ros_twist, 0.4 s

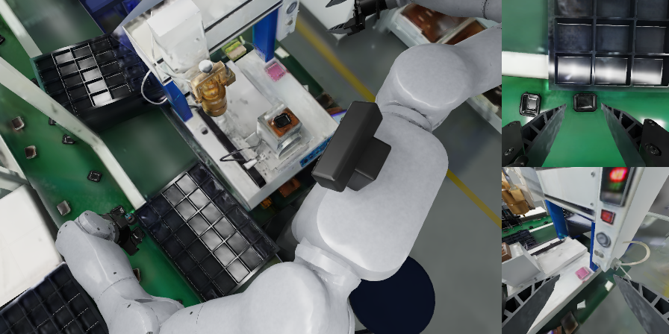R 248 -506 233, 71 38 -59, 47 -88 0, 82. L 440 298 -7, -3 -14 -99, -97 25 0, 54. Camera 97 167 1010, 14 -23 -96, -85 -52 0

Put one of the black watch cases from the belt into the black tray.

right_twist: {linear: {x: 0.000, y: 0.000, z: 0.000}, angular: {x: 0.00, y: 0.00, z: 0.00}}
right_gripper: {position: 0.082}
left_twist: {linear: {x: -0.001, y: 0.000, z: -0.030}, angular: {x: 0.00, y: 0.00, z: 0.00}}
left_gripper: {position: 0.054}
